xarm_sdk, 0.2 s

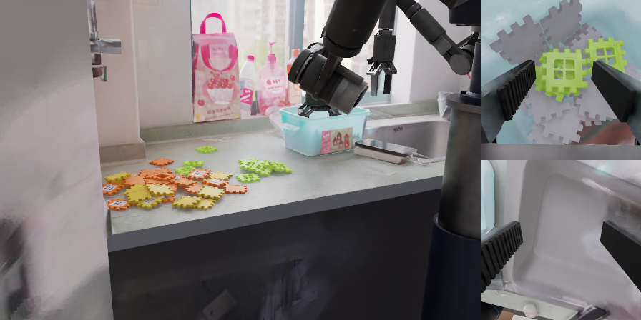R 466 -414 138, -1 4 -100, -4 -100 -4, 75. L 535 -161 57, 31 -41 -86, -78 -63 2, 61. Camera -306 1113 409, 65 -71 -29, -74 -67 0
right.set_servo_cartesian([465.6, -414.1, 137.6, -177.8, 0.7, -2.2])
right.set_gripper_position(850)
left.set_servo_cartesian([534.9, -161.2, 56.6, 178.9, -31.1, -50.5])
left.set_gripper_position(691)

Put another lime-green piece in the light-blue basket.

right.set_servo_cartesian([465.5, -414.1, 137.6, -177.8, 0.7, -2.1])
left.set_servo_cartesian([526.6, -148.6, 82.2, 179.0, -31.0, -50.4])
left.set_gripper_position(778)
